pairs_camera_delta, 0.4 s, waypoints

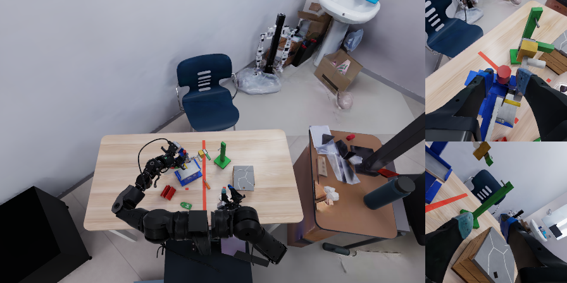R 68 230 1223, -32 -84 44, 65 -53 -55, 32. L -140 55 1228, 61 -29 74, 71 61 -34, 28. Camera 1368, 0 -50 -87

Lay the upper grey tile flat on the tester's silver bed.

R: position x=+93 y=+50 z=+39 rotation rx=+4.6 ry=+27.7 rz=-8.8 grip=+1
